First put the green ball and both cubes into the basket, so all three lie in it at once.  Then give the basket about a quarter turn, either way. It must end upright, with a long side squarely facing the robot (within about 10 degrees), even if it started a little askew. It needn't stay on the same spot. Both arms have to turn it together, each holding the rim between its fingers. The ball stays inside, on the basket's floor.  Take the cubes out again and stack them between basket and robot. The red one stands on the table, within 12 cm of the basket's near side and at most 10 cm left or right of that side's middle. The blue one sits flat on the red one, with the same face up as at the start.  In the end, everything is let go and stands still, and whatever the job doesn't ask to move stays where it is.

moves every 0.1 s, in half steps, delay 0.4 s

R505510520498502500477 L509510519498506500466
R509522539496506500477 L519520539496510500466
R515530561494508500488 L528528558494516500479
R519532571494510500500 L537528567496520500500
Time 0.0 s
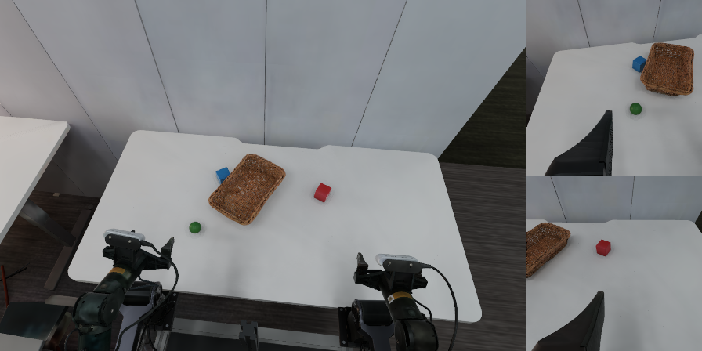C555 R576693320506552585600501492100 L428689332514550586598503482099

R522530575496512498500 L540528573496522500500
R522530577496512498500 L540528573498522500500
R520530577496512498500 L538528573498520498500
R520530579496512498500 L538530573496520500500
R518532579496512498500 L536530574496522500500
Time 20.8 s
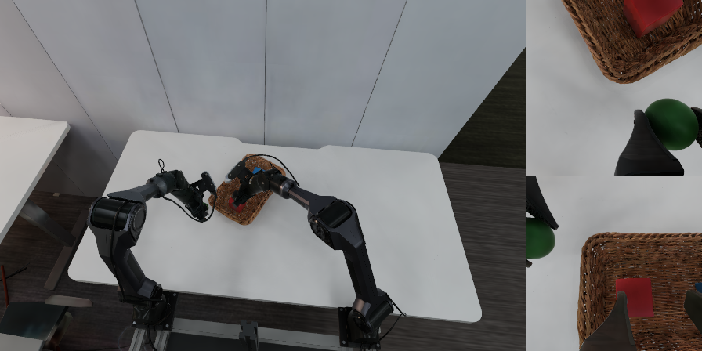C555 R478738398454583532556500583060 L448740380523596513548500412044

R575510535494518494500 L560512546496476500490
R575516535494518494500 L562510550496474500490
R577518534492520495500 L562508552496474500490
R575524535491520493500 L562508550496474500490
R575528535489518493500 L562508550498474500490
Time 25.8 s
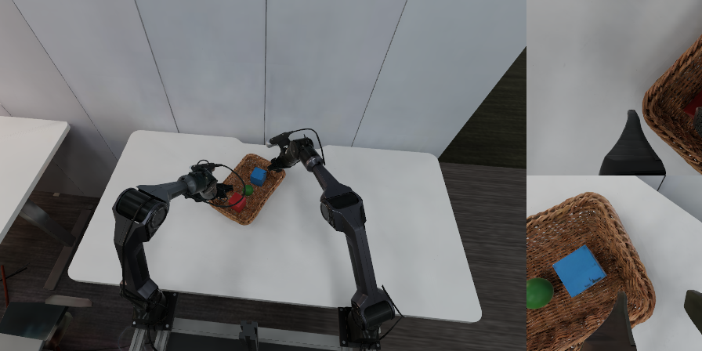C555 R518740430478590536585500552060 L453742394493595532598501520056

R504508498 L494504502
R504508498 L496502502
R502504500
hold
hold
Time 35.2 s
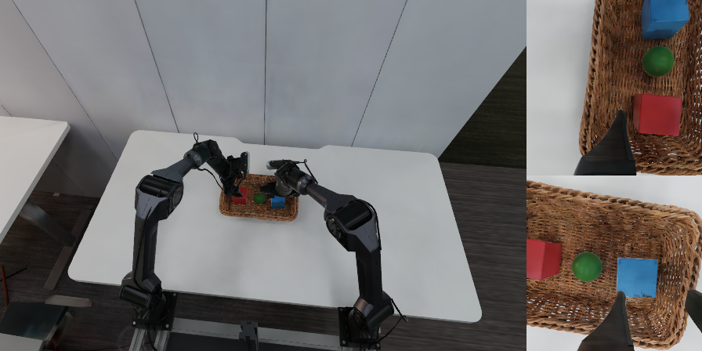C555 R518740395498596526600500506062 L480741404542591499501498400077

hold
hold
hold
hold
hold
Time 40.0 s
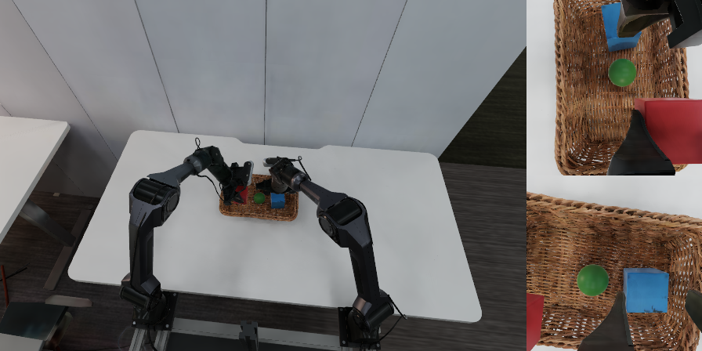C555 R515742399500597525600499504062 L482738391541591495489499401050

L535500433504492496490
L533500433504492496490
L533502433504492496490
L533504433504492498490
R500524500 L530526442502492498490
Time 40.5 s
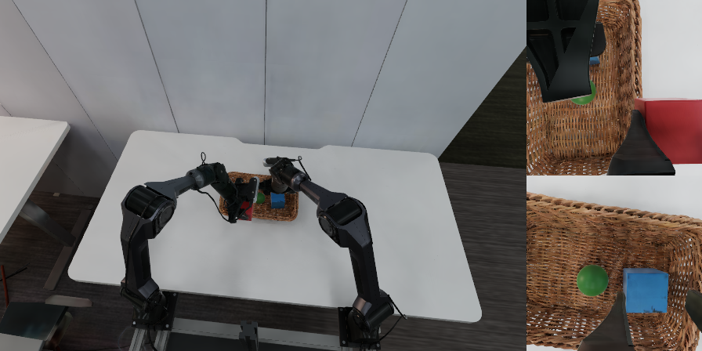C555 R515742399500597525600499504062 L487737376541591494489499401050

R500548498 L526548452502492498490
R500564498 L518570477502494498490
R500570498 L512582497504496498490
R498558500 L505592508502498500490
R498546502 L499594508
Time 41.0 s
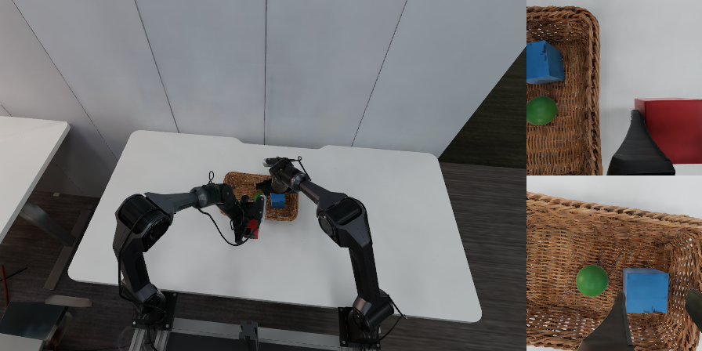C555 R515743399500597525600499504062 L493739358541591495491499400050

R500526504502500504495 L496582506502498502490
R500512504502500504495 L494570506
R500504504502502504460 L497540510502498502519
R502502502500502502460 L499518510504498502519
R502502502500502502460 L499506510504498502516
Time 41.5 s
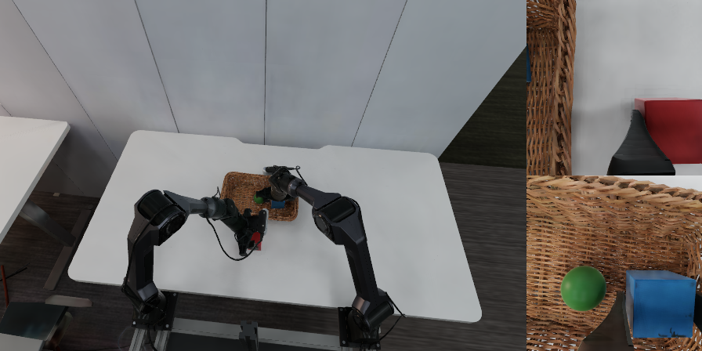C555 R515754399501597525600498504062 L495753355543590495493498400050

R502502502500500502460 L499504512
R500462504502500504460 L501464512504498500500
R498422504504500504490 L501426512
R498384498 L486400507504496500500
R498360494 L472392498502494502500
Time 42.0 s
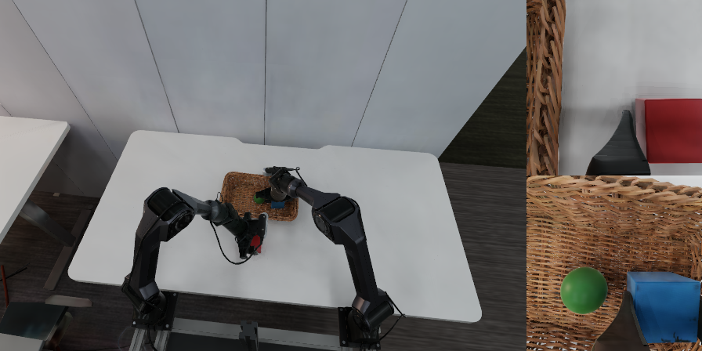C555 R515755399500597525600499504050 L495760355542590496493499400067

R488388471502502502490 L447426490500490504500
R472426446500502502490 L425462486498486506500
R459470429498502502490 L413492484497484508500
R458496421496504500490 L411500485497482508500
R462506423498506500490 L411500487499482508500
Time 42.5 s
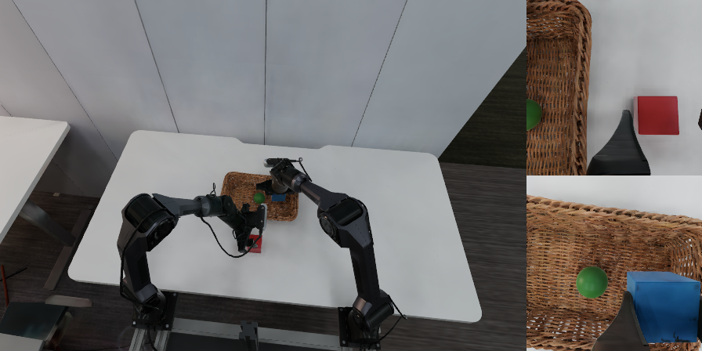C555 R515740399499596527600500502050 L494744356544590500495502400067

R463506429 L411500487499482508500
R459506433502504502490 L411500487499484508500
R457506433502504502490 L413500484498484506500
R459510431 L413500484498484506500
R459512431502506502490 L413500484498484506500
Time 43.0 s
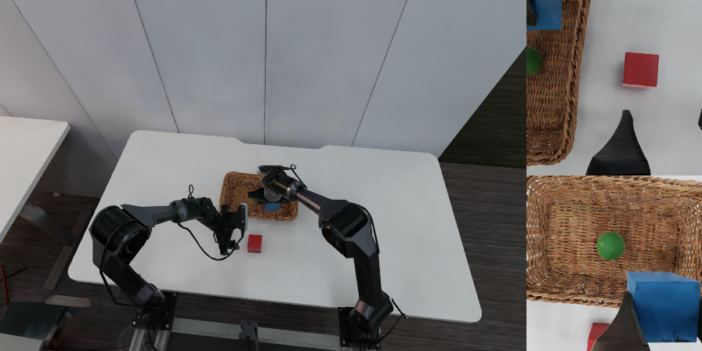C555 R508736385500597525600500500050 L477739352539592503506501400067

R471506454 L439502490498490506500
R473502460 L445502490498492506500
R475500462 L447500490498492506500
R475500460502502502490 L443500488498492504500
R480496473 L461502491498494504500
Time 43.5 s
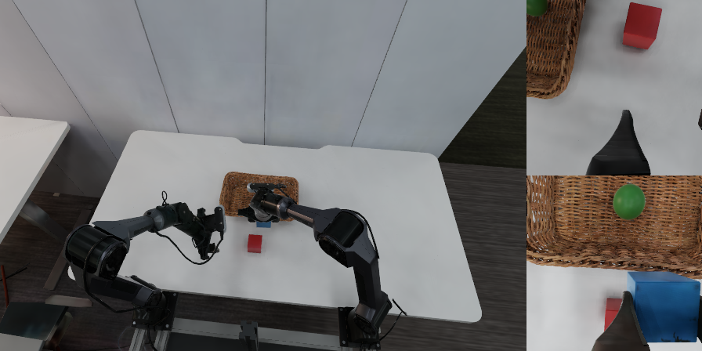C555 R501740371502597524600499497050 L460738349536593507518501402067

R484494479 L467504492
R487496481 L469504494498496504500
R486498479502502500490 L469504494
R486496479 L471504494
R489496483 L475504494498498502500
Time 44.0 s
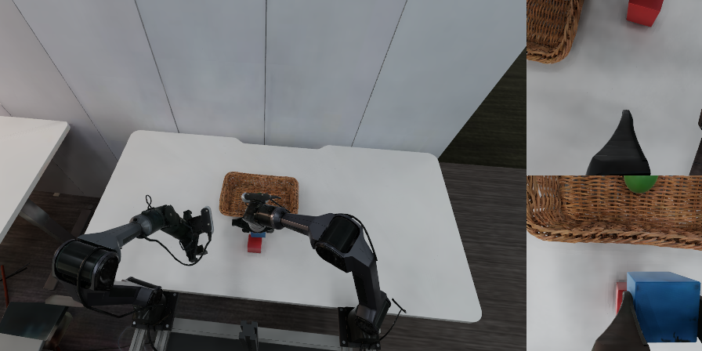C555 R496742363502597524600499495050 L452737347533594509524501403067

R493498482 L477504494
R495500482 L478504496498498502500
R495500484 L478504496
R495498488 L484504495
R496498494 L490504497
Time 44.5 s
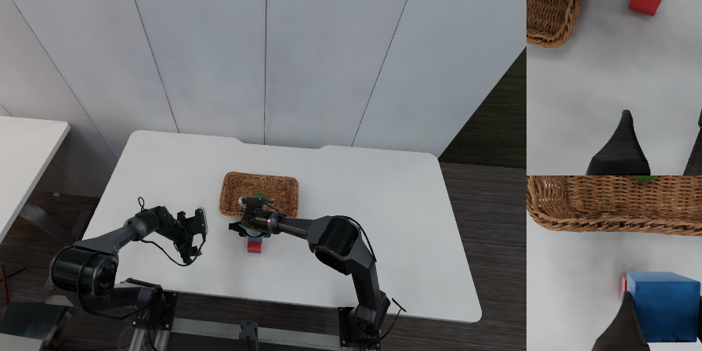C555 R494743360502597525600500494050 L447737346532594509526500404067

R498498498 L494504498
R500496498 L494504498
L494504498
L494504498
L496504498
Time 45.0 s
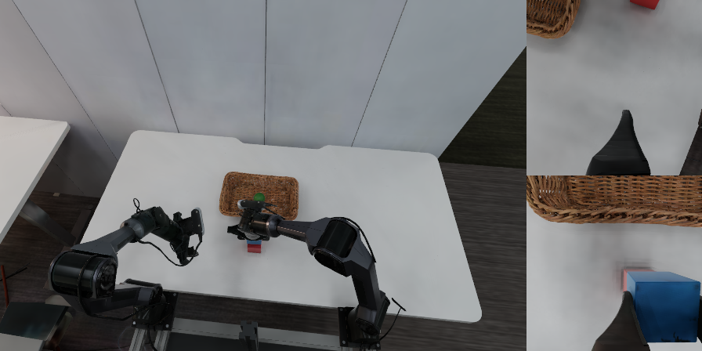C555 R493743358502597525600500493050 L445737346531595509527500404067

L498504498
hold
hold
hold
hold
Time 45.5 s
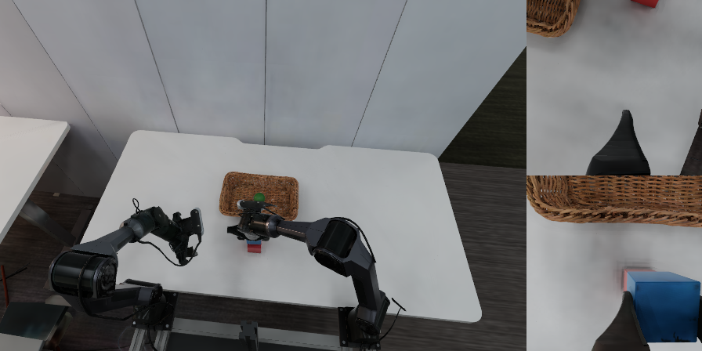C555 R493743357502597526600500494050 L444737346531595509527500404067

R502518496498502498490
R503538490
R503546490
R501546492
R498528498498500500519
R496512500500500500519
R498512500498500500516
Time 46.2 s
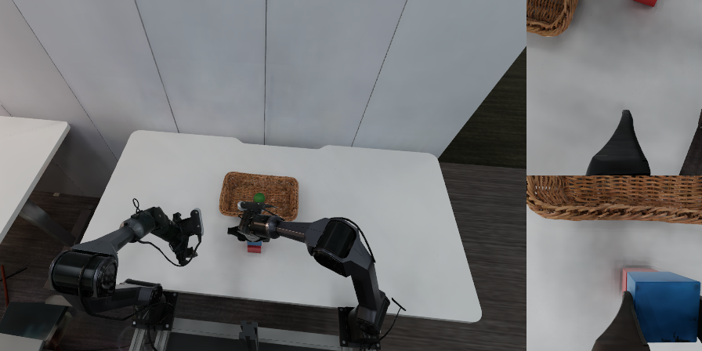C555 R494745357503597525600499493050 L444737345531595509527500404067

R498508500
R498476500
R498444500500500502500
R508412497500500502512
R518396495500500502512
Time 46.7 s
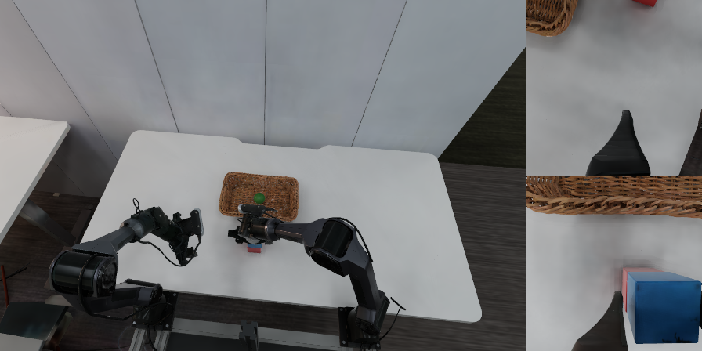C555 R494748356503597525600499493067 L444737345531595508527500404067

R537412487498500500507
R551434484
R547462484
R539484487496502496500
R529496492494502496500
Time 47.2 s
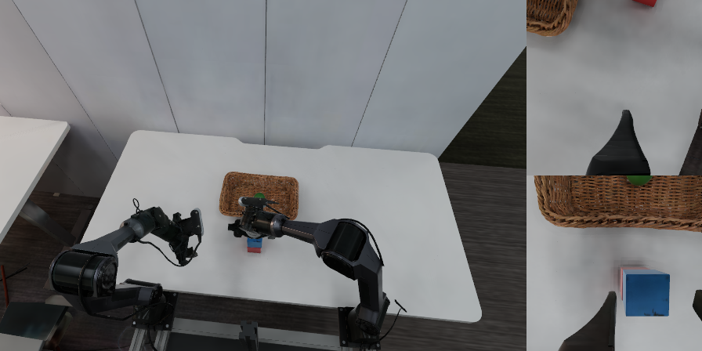C555 R495734357501596527600501493078 L444737345531595508527500404067

R525500492494502496500
R524498494
R523498492
R521498492
R516502495
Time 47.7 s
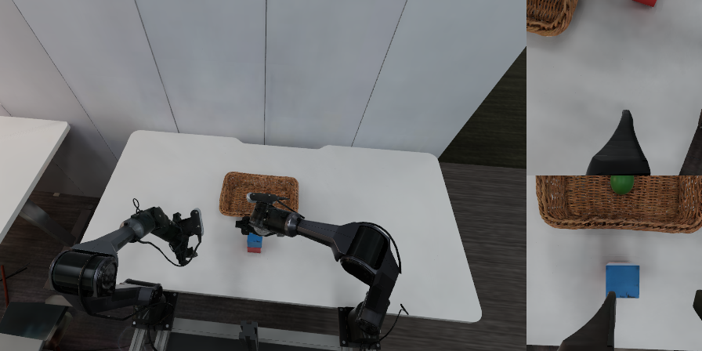C555 R501726354501596528600501493079 L444737345531595508527500404067

R512504495
R508506495
R506506496
R506504498
R506504498
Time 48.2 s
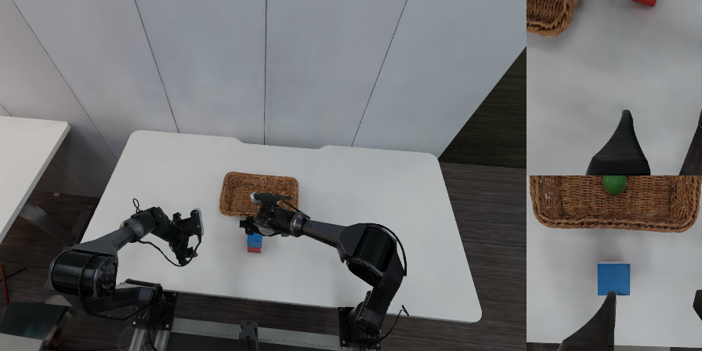C555 R504725354501596527600501493079 L444737345531595508527500404067

R506504498
R504504498
hold
hold
hold
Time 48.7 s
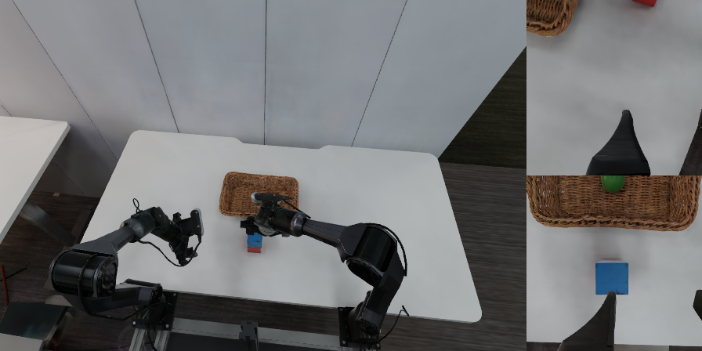C555 R505725354501597526600500493079 L444737345531595508527500404067

hold
hold
hold
hold
hold
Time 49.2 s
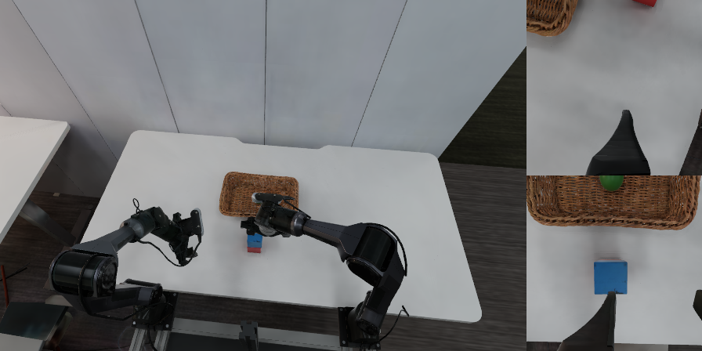C555 R505725353502597525600500493079 L444737345531595508527500404067

hold
hold
hold
hold
hold
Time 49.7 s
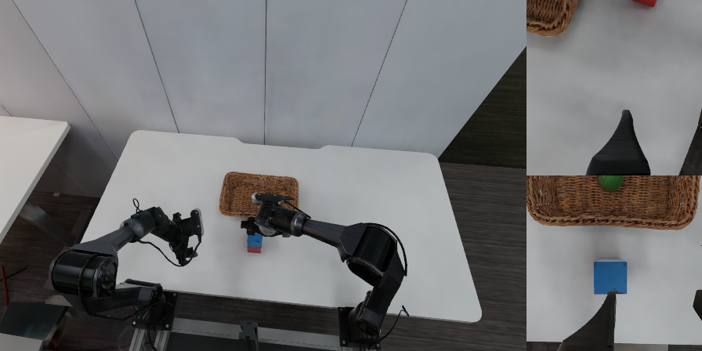C555 R505725353502597525600500493079 L444737345531595508527500404067

hold
hold
hold
hold
hold
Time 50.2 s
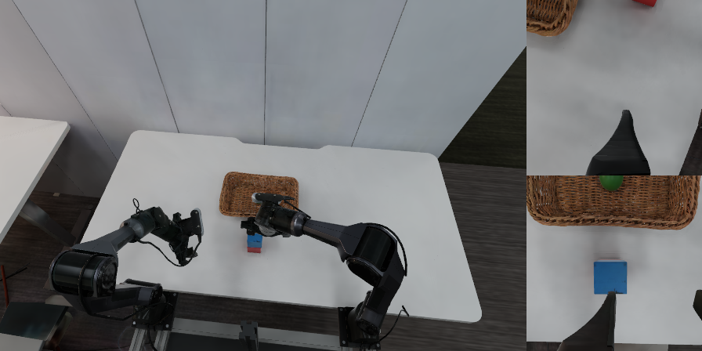C555 R505725353502597525600500493079 L444737345531595508527500404067

done
